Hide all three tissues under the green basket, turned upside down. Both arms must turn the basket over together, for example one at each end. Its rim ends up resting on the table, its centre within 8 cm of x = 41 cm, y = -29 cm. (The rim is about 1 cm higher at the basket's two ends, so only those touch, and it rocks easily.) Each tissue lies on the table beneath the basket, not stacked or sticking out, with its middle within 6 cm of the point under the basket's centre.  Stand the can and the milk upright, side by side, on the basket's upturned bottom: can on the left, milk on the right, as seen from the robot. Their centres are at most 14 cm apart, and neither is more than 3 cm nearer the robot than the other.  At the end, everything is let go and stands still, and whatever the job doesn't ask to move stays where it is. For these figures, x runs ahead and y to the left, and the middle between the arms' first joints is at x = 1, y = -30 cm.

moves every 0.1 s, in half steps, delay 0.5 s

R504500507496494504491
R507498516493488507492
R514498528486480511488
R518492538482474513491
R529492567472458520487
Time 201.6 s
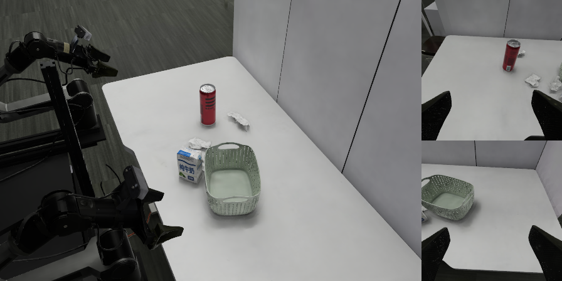C542 R480670381578550538545498411099 L424666522582549530538494408099

R538494592464444527491
R536496591467448521488
R532498581473456515491
R533504582472458514487
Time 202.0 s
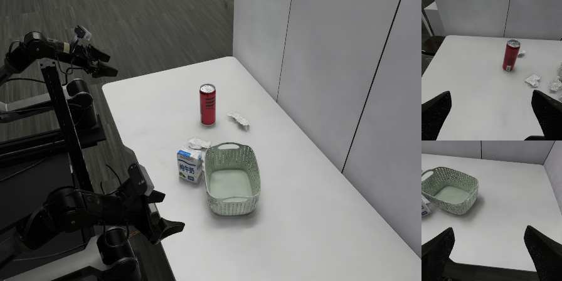C542 R482672385570558541553496415083 L424666522582549530538494408099

R536510591467454515491
R536516608465448518488
R536522616465446518491
R532530620465444518500
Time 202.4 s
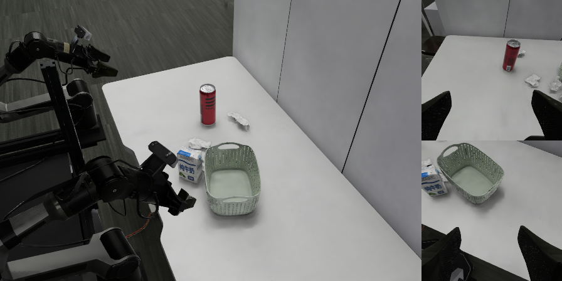C542 R485672399546576546577492436067 L424666522582549530538494408099

R529538620463444520500
R523548615466446520500
R519552608469450517500
R511558585474460514500
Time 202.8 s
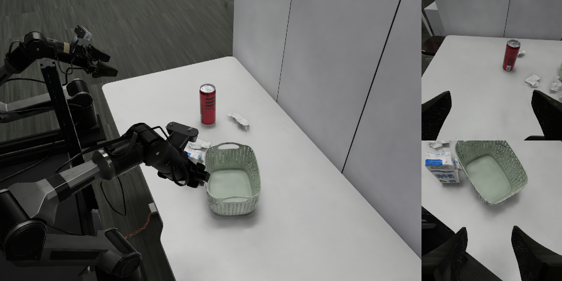C542 R492675415526588539592490461051 L424666522582549530538494408099

R505562565480470511500
R501556535489482508500
R500546520496490504500
R501526510
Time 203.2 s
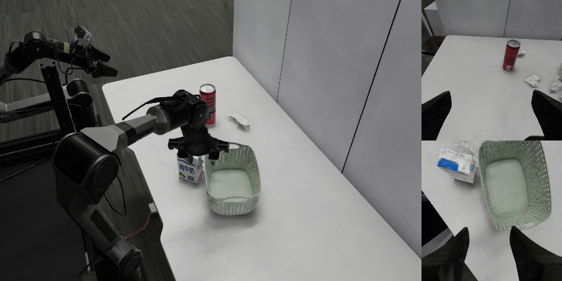C542 R497683435506597525600496492050 L424666522582549530538494408099

R501514507
R499508504
R499506501
R499506501
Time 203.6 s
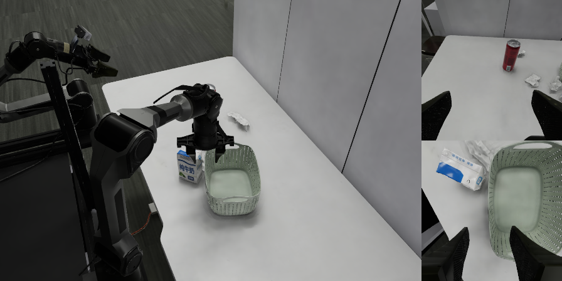C542 R497693443497599516600502505050 L424666522582549530538494408099

R499506501
R499504501
R499506501
R499506501
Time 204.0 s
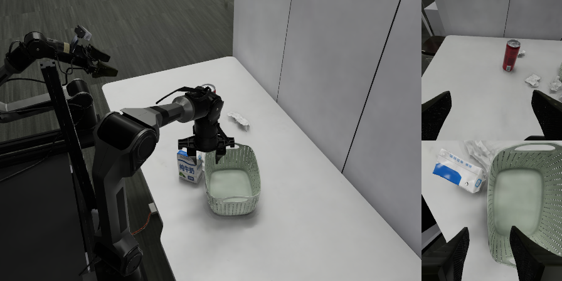C542 R497694443498599517600501505050 L424666522582549530538494408099

R499506501
R499506501
R499504501
R499504501
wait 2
R500516503
R500530506
R500548508
R500558508499500501500
R501562507
R500562506
R501554504
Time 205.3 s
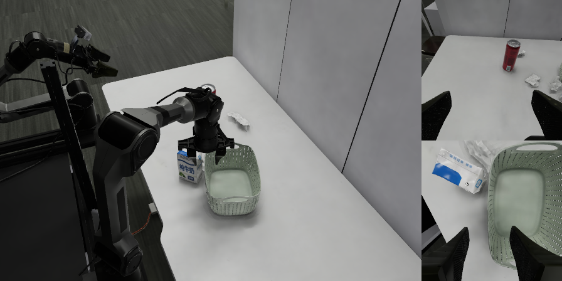C542 R497696444497599517600502506050 L424666522582549530538494408099

R501548504
R503534503
R501524501
R501512501500500500460 L510500499497506503500
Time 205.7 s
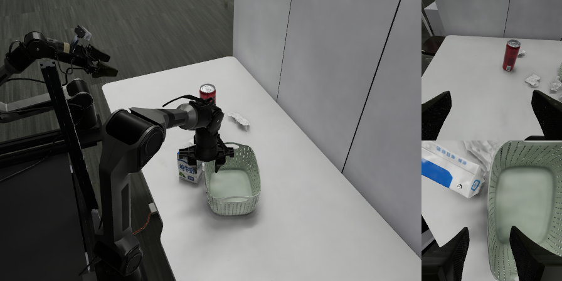C542 R497706444497599516600503505050 L424666522582549530538494408099

R500506500500500500460 L521500496496512507500
R500502500500500500465 L540502489491522514500
R500502500500500500484 L554500486490526515500
L588504461489542525494
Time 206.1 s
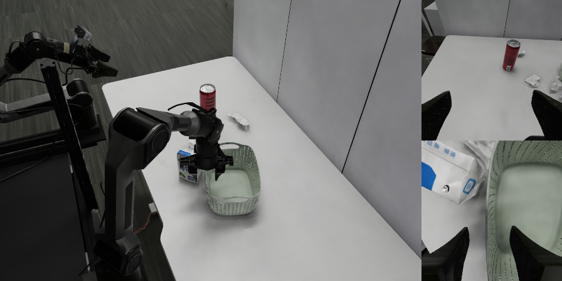C542 R497713445497599516600502506050 L424666522582549530538494408099

L618506437488556534494
L615508426493554532494
L599508421496544524500
R500488500 L595512412501536521500
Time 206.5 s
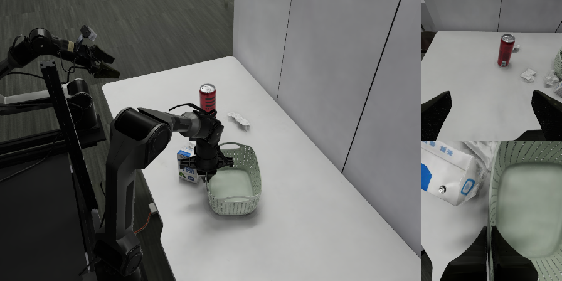C542 R497713445497599516600502506003 L429668520580557519528492404099

R500476500 L601518403506534523500
R501454499 L604524386507534521495
R503434497 L603528379508532520495
R524428482501496499497 L596534375511530517500
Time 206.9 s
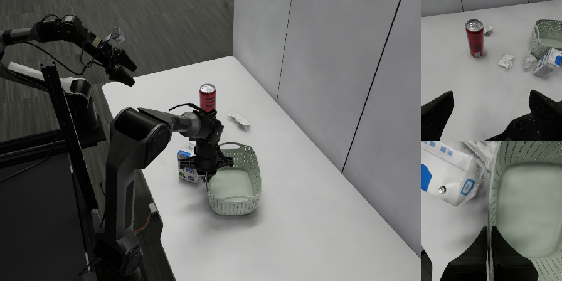C542 R497713445497599516600502506003 L445671510568573493500490400092

R548432469501492496497 L590538372511526514500
R574452450501488496498 L576542380511522511500
R588470438501484496498 L567544389508520509500
R577498444503484497498 L554548413506514506500
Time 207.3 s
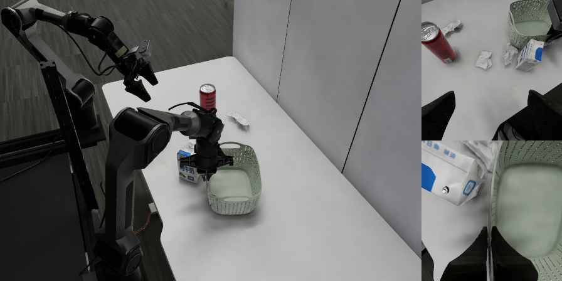C542 R497710445496599515600504506003 L461676493554583484481493402087

R561520457503486497498 L546550430504510504500
R534538478501492499498 L533544456
R518546490 L527536473
R509540497 L518518485
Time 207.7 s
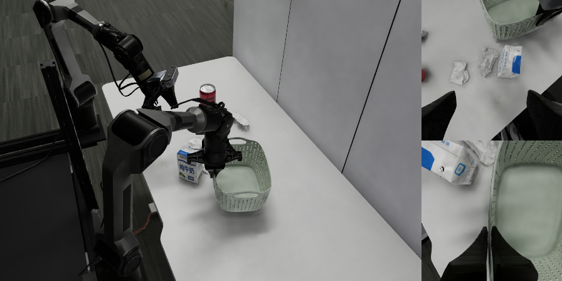C542 R506704438495599515599503511003 L474685473542589483468498405087

R507528501 L513506490
R507512501 L510498493
R506504500 L509498494
R503502497 L507498496
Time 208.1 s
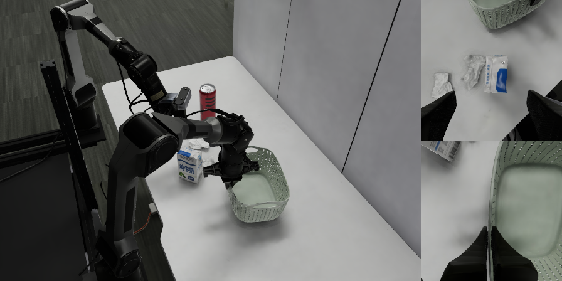C542 R512709432494599515598503517003 L479693465539591484464499407087

L507498496
L507498496
L507498496
L507498496
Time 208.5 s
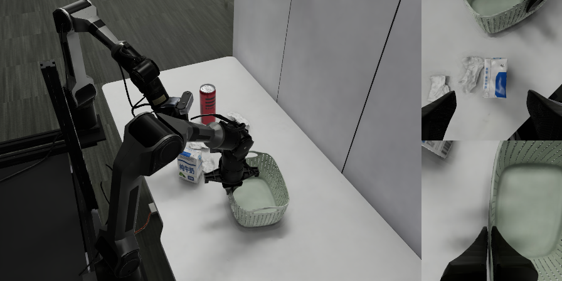C542 R513712433495599516598502518003 L479694465539591484463499407087

L507498496
L504498496
hold
hold
hold
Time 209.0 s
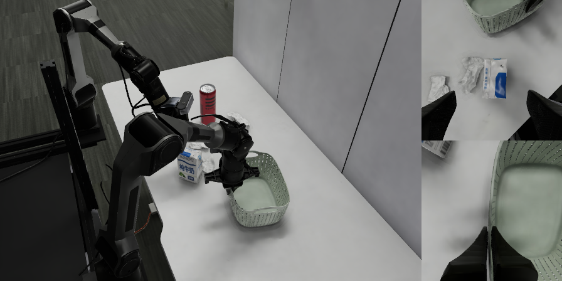C542 R513712433495599516598502518003 L480694464539591483463499407087

R499500499499500501532 L504512496
R499500499499500501532 L509524492500502500500
R500500500500500500522 L514540489501504499500
L517552489500506500500
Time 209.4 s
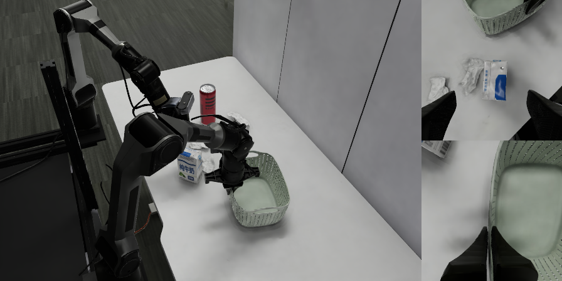C542 R513712433495599516598502518003 L480694464540590483464499407087

R501480504 L517558492
R500460506 L516564493
R506432503501506501500 L513558499
R508408500503514500500 L511550500
R516414487504532504500 L506538503
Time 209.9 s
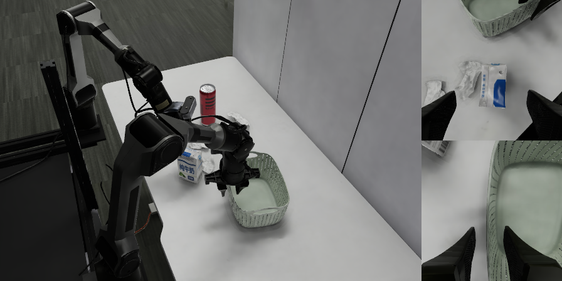C542 R513713432495599516598503517034 L483699462540590482462499407087

R519428479504546507500 L504528504
R521450470504558513500 L500518506501498501460
R521460470506564514500 L497512508501498501460
R523468472507566516500 L496508507501498501460
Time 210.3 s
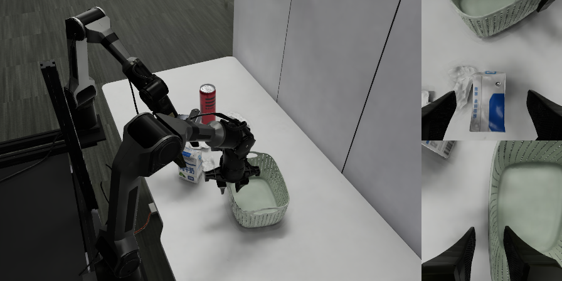C542 R513707432493599516599505514034 L486708460540590481460498408087

R524470473507568516500 L494508508503500503469
R524472473507568516500 L493508507503500503481
R523474475506568514500 L493508507503500503482
R523478475506566514506 L493508507503500503482
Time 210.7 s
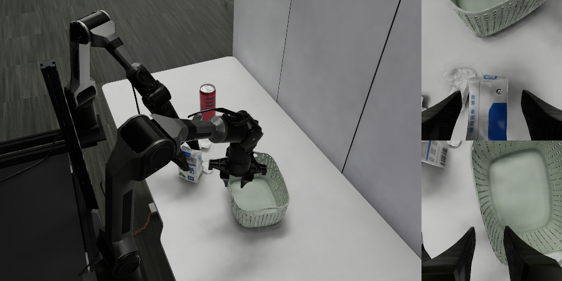C542 R517699427492598519598511484034 L487710459540590481460499408054

R523480475507566516506 L493508507503500503482
R523482475507566516508 L494496508
R521484473507566518506 L494484508
R520486475506566520508 L493462510
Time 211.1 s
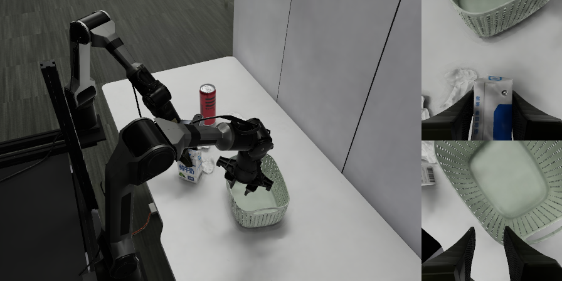C542 R521698421490597524583521448034 L487710460540590482461499408041

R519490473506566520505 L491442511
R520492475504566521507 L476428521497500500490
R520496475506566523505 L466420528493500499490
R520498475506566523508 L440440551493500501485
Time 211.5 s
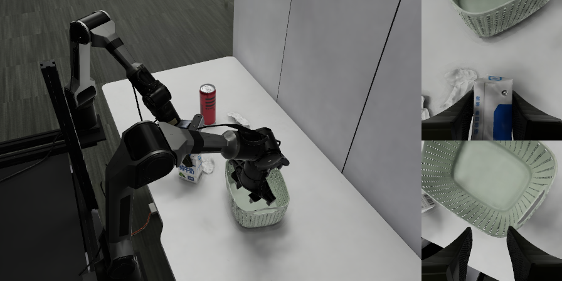C542 R525697416491595530555530422045 L487710460540590482461499408041

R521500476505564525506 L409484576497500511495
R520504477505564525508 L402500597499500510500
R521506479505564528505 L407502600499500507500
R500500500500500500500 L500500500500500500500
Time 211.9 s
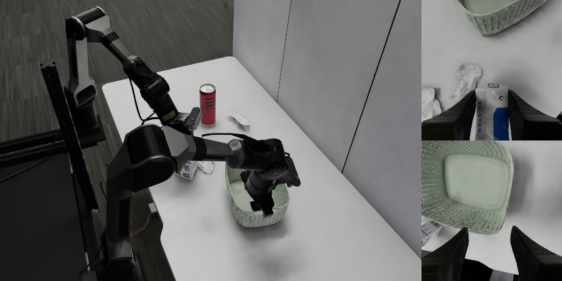C542 R529697410493593535517536408054 L486699462542588480460499408028

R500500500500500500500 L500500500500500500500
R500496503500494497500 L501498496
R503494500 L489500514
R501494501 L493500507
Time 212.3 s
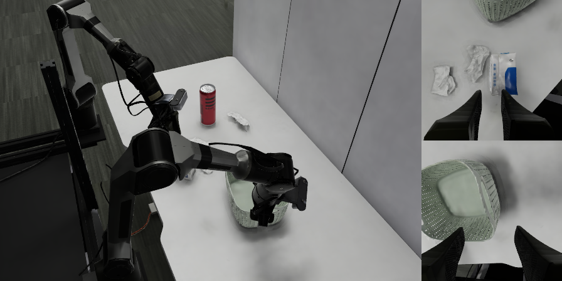C542 R532698405493592540476537410064 L471697476538591480460497408023

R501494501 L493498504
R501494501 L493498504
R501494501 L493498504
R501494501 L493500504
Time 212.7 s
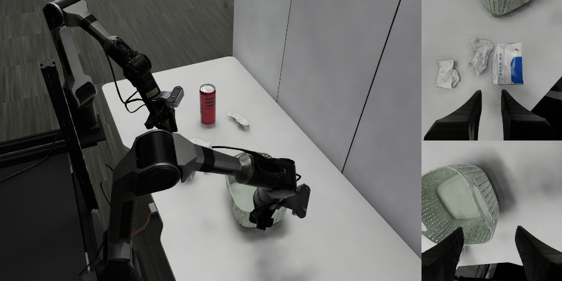C542 R532699405492591540475537410064 L472698476538591481460497408023

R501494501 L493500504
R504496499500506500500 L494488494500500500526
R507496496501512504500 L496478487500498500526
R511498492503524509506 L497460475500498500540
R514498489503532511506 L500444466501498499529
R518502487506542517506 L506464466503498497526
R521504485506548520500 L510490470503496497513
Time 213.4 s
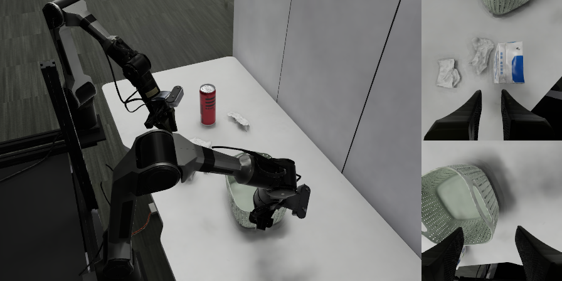C542 R532699405492591540475537411064 L472698476538591481460497408034

R524508482507556524505 L511514483503498500506
R526510480508560528500 L510526490
R528512480510562530505 L509516494
R527512482508562531500 L504506496
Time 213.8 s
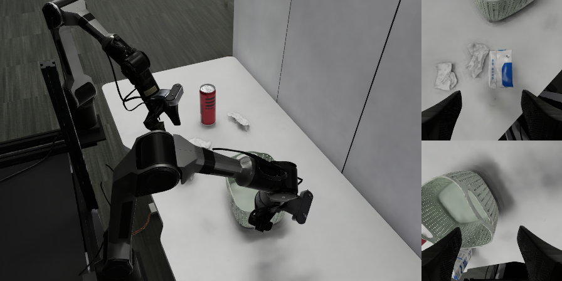C542 R533699403494591541462536415070 L472692471539590481460498408077

R526514480510560533500
R524514482510560535500
R520514483511554534500
R517514486510550533500
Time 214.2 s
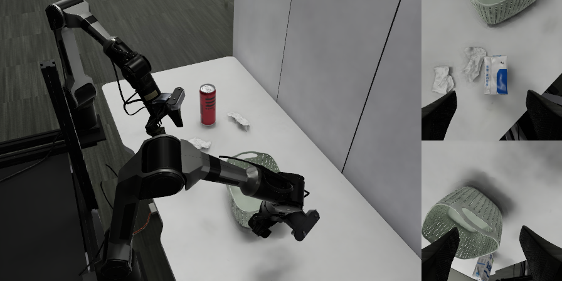C542 R537701399496589546430530435077 L474694468539591483461499408086

R508516500508540531500
R500516511508530528500
R490516524507516521500
R486514531506506514500
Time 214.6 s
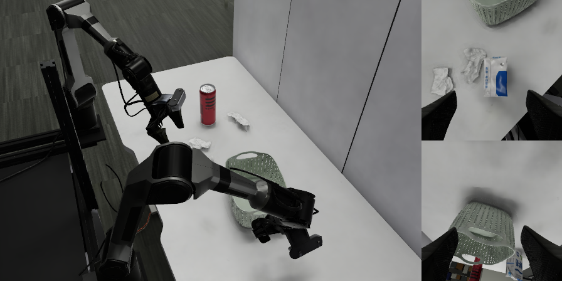C542 R541704395496586551408517464079 L474694468539590483461499408086

R487510524504502510500
R490508518503500506500
R493506510
R494506506
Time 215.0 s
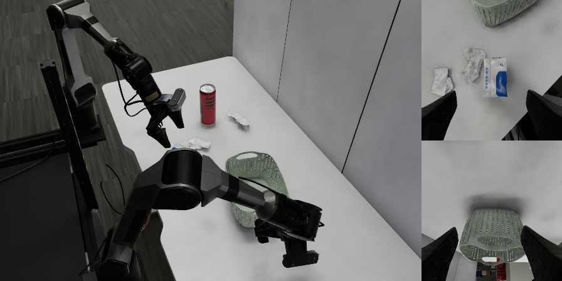C542 R541706395494584554401504483079 L474694468539590483461499408086

R497504506
R497504506
R497504506
R497504506
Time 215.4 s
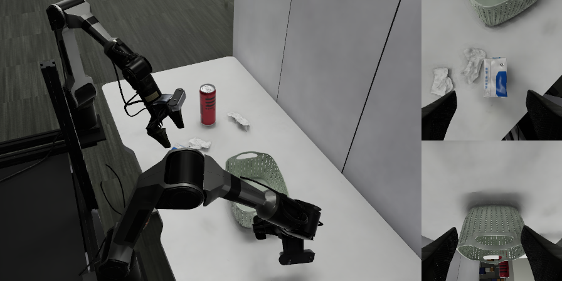C542 R540707398492583555401502484079 L474694468539590483461499408086

R497504506
R499504507
R500502506
R499502504
R500502503
R500502503
R500502503
R500502503
R500502503
R500502503
R500502503
R500502503
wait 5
L507512496
L513524493
L521540490
L526552489500498500500
L527558490
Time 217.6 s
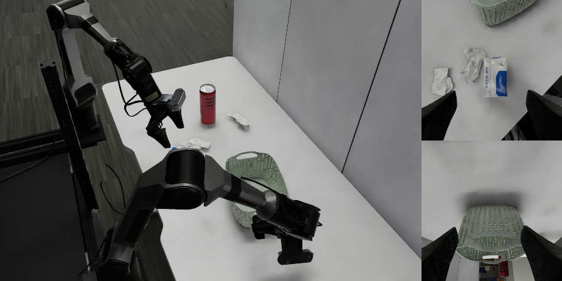C542 R540708398491583556401501484079 L474694468539590483461499408086

L527560493
L523554494
L520546497
L516534499
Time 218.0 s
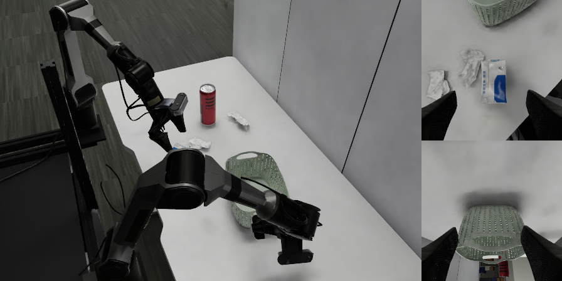C542 R540708398491583556401501484079 L477699466539590482461499408086

L513526501
L508516503500498500460
L507508504500498500460
L504504504501498501460
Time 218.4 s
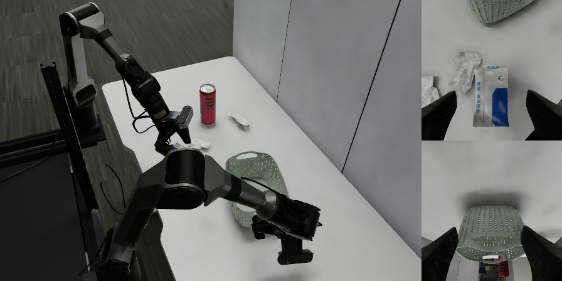C542 R540708398491583556401501484079 L480708464539590482461499408086

L503504506501498501470
L503504506501500501482
L503504506501500501482
L503504506501500501482
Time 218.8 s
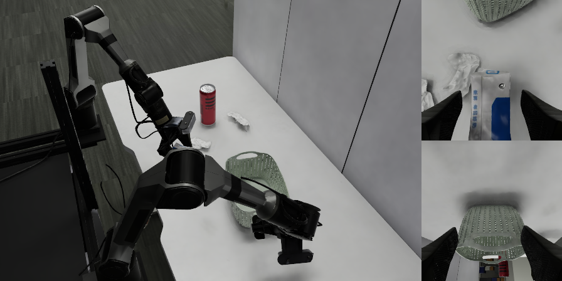C542 R540708398491583556401501484079 L481711464540590482461499408053

L503504506
L503504506
L503504506
L503504506
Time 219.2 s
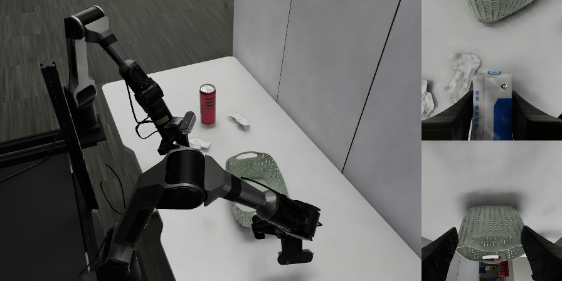C542 R540708398491583556401501484079 L481711464540590482461499408041

L503504506
L503504506
L503502506
L501502504
L501502504
L501504504
L501502504
L501502504
L501502504
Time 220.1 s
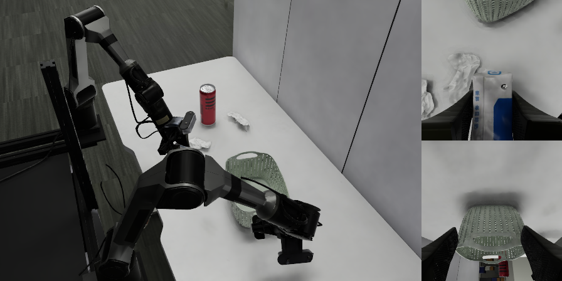C542 R540708398491583556401501484079 L481711464540590482461498408041

L501504504
L501502504
L501502504
L501502504
L501502504
L501502504
L501502504
L501502504
L501502504
L501502504
L500502503
hold
L500490503
L501476504
L499454504
L497434503
L476422515494498497490
L462416524489500494490
L437434548487500496490
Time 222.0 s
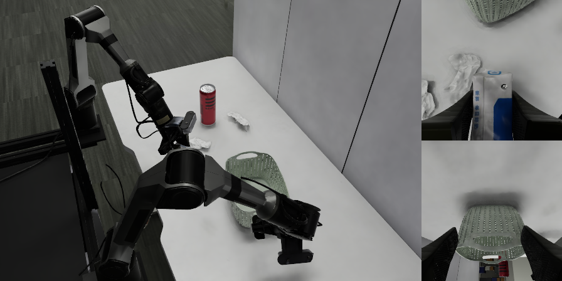C542 R540708398491583556401501484079 L481711465539590483461499408041

L419460569490502499490
L416480586493500499490
L422486594
L430492594497498494490
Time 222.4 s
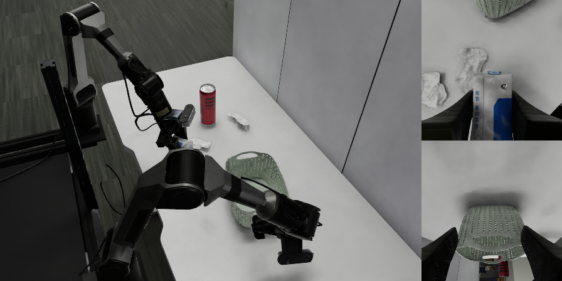C542 R540708398491583556401501484079 L478703469537592484461500408041

L436496592500496492490
L449514570500496492490
L459528555500496492490
L481538527499498490490
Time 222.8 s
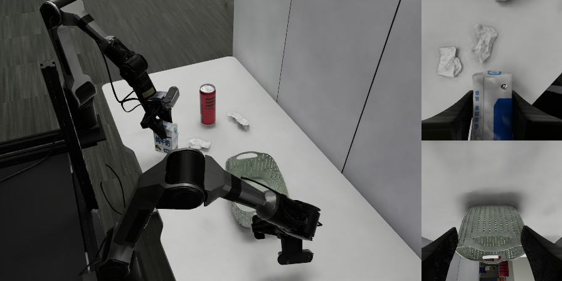C542 R540708398491583556401501484079 L464700484535592482462497408041

L500538508497498489490
L513526499499498487490
L516520499497498489490
L516506496497498491490
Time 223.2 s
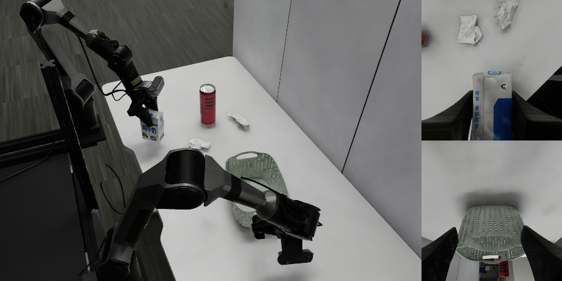C542 R540708398491583556401501484079 L452704499534593485464498407041

L513500496497498491490
L507500496497498494490
L507500496
L506500497
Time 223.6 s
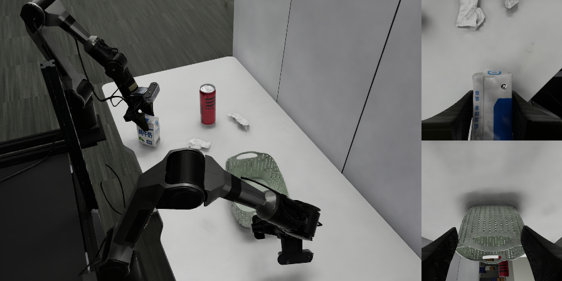C542 R540708398491583556401501484079 L451711501536592485464499407041

L504500496
L504500496
L504500496
L504498496
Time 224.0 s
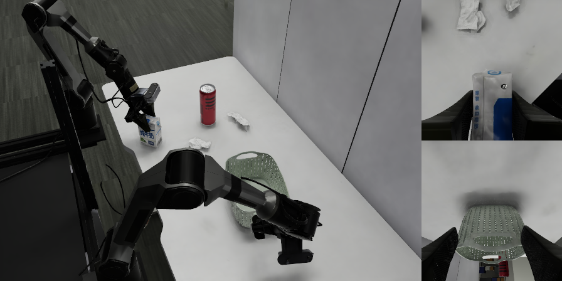C542 R540708398491583556401501484079 L452711500538591484463499407041

L504500496
L506500497499498496540
L506498497500498497540
L503498497499498499536
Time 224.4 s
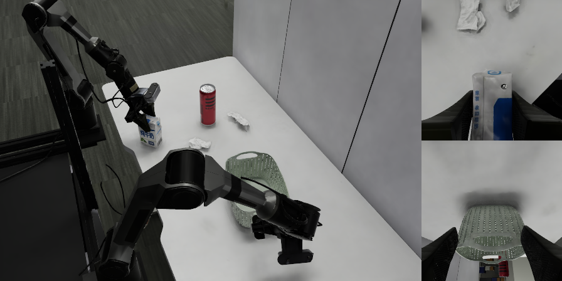C542 R540708398491583556401501484079 L452711501538591484463499407041

L499500496499498499517
L499500496499500499505
hold
hold
L497500497
